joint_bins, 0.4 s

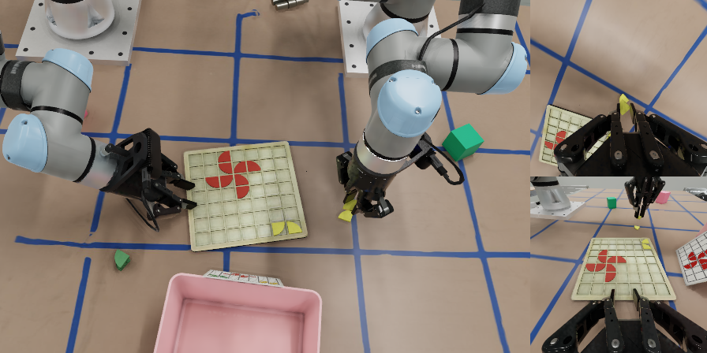R joints 86 -65 125 -138 -46 -108, 456 -83 19, -11 70 -70, 99 16 0, 40. L joints -92 -104 -120 -45 89 238, 482 225 57, 0 0 -100, 87 50 0, 23. Camera 866 10 817, -50 6 -87, 0 100 7

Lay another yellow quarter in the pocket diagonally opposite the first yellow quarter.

128 128 128 128 128 128 113 127 127 129 128 128 117 0
